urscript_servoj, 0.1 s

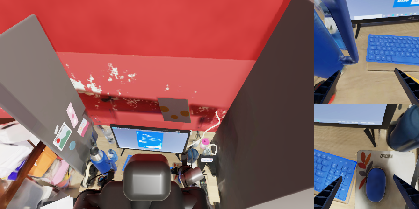R joints 13 -31 9 -140 163 -82 114, 283 -233 107, 46 7 -88, 3 -100 -6, 101. L joints 45 37 -23 -139 -22 26 51, 234 214 114, 80 -13 -59, -16 -99 0, 101. Camera -88 -57 1255, 65 -1 -76, -1 -100 1
servoj([0.2345, -0.5373, 0.1575, -2.4431, 2.8525, -1.4361, 1.9971]) # right
rq_move(0) # right
servoj([0.7941, 0.6487, -0.3938, -2.4267, -0.3889, 0.4585, 0.8836]) # left
rq_move(0) # left

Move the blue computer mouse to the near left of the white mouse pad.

servoj([0.2277, -0.5604, 0.3050, -2.4332, 2.9895, -1.4754, 2.1304]) # right
